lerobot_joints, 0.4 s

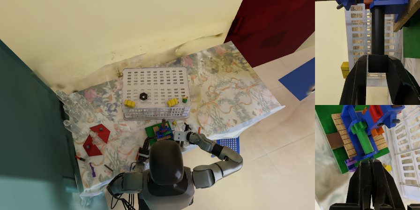R joints -37 -67 47 -27 20 24 22, 261 -83 123, 41 59 -70, 91 -19 37, 0. L joints -11 35 -62 7 50 34 49, 250 82 83, 95 -31 7, 8 3 -100, 20. Camera -43 47 1163, 43 -3 -90, -6 -100 0
{"right_j1.pos": -37.2, "right_j2.pos": -66.9, "right_j3.pos": 46.6, "right_j4.pos": -27.4, "right_j5.pos": 20.4, "right_j6.pos": 24.0, "right_j7.pos": 21.8, "right_grip.pos": 0, "left_j1.pos": -11.4, "left_j2.pos": 35.3, "left_j3.pos": -61.9, "left_j4.pos": 6.7, "left_j5.pos": 49.6, "left_j6.pos": 33.7, "left_j7.pos": 48.9, "left_grip.pos": 24}

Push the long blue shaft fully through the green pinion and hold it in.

{"right_j1.pos": -33.4, "right_j2.pos": -57.8, "right_j3.pos": 43.4, "right_j4.pos": 1.9, "right_j5.pos": 28.3, "right_j6.pos": 8.2, "right_j7.pos": 28.9, "right_grip.pos": 0, "left_j1.pos": -11.6, "left_j2.pos": 35.1, "left_j3.pos": -61.8, "left_j4.pos": 6.6, "left_j5.pos": 49.4, "left_j6.pos": 33.3, "left_j7.pos": 49.0, "left_grip.pos": 0}
